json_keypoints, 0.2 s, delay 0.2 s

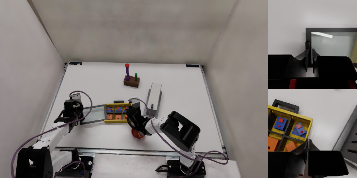R 318 -1 37, 82 28 -50, 33 -94 1, 0. L 270 330 62, 65 18 -74, 23 -97 -3, 10. Camera -127 -36 968, 56 3 -83, 4 -100 -1
{"right": {"points": [220.0, -34.9, 96.9, 314.9, 8.4, 36.8, 321.6, -10.4, 37.0]}, "left": {"points": [191.5, 309.3, 150.3, 273.2, 315.8, 61.4, 266.2, 344.8, 62.2]}}

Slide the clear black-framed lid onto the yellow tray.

{"right": {"points": [220.5, -34.2, 98.2, 314.5, 11.6, 38.6, 321.5, -7.1, 38.5]}, "left": {"points": [196.7, 306.2, 149.0, 276.0, 308.6, 58.4, 272.8, 328.3, 58.4]}}
